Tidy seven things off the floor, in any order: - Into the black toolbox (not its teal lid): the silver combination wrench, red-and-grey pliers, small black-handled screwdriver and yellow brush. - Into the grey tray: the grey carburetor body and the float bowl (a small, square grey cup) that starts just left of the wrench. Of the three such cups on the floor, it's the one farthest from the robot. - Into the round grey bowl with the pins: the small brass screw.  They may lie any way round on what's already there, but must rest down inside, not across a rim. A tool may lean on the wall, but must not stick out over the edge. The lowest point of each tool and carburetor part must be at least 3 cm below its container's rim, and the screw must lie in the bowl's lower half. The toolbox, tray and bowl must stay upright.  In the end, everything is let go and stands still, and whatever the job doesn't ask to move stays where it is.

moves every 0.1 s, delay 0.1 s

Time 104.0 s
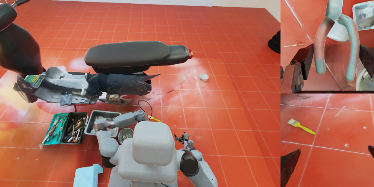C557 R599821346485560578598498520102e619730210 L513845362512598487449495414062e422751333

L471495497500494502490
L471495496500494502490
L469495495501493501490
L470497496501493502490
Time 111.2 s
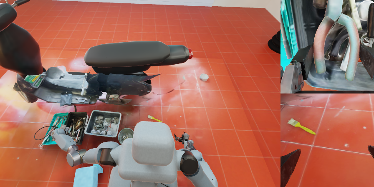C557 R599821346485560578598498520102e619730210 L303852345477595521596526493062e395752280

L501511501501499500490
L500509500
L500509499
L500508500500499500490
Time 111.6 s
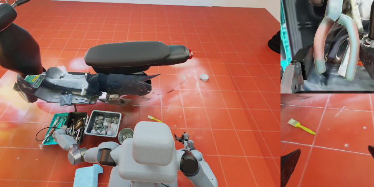C557 R599821346485560578598498520102e619730210 L303856345476595522597525494062e395753283

L499508500
L499505501
L500502500
hold
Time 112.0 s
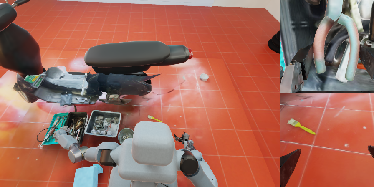C557 R599821346485560578598498520102e619730210 L304858345477595521597525495062e396753286

L498499500
hold
hold
hold
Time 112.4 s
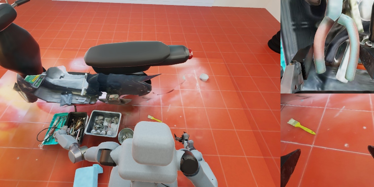C557 R599821346485560578598498520102e619730210 L304858345476595522597525495062e396753286

L499500500500499501515
L499500500500499500515
L501500501500500500513
hold
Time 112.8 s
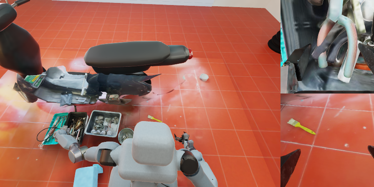C557 R599821346485560578598498520102e619730210 L303858345476595522596526496073e396753286

hold
L501502498
hold
hold
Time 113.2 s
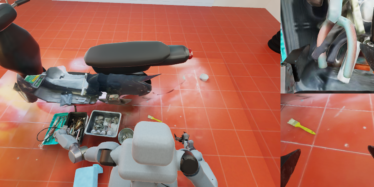C557 R599821346485560578598498520102e619731210 L303858345476595522596526495075e396753285

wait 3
R496504505 L502491498
R492509510 L505482497
R489513515499498499500 L505470499
R488515517498497498500 L504463501
R493509513498498498500 L501473502
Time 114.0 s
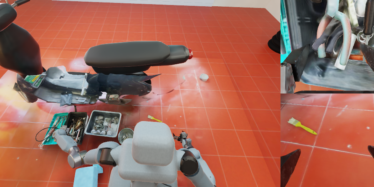C557 R596825350484561578598498522102e619735214 L305851343476595520597525496075e396754277

R492509512497497497500 L501473502
R490513514496494496500 L502468500
R490510515497494496500 L499467502
R489513517496493495488 L498481504
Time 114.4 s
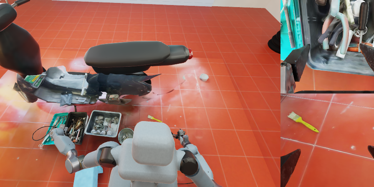C557 R592829356483565574596495527102e622740221 L306840343476595521597525496075e395752270

R485517519494491494488 L500494503
R484517523494488493478
R484517524493487493485 Le504506504
R485518524493487493478 Le505506504
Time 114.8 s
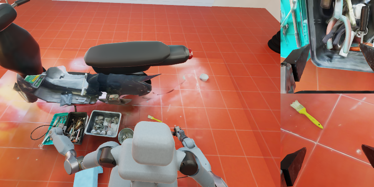C557 R587836362479574564590490541084e627746233 L305837343475595521596526495075e395751269

R484517525493486494485 L502499505
R485518524493485495478 L499499502
R486518525493485494485 L499499500
R487519524493485494478
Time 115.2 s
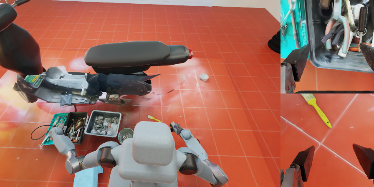C557 R580844371473582551579489560059e630752252 L306837343476595521596526496075e395752269

R485517524494485496485e500507553
R485518524494485497485e497506552 Le505507505
R486519524494485497491 Le506508506
R486519525495486498495 L501500502
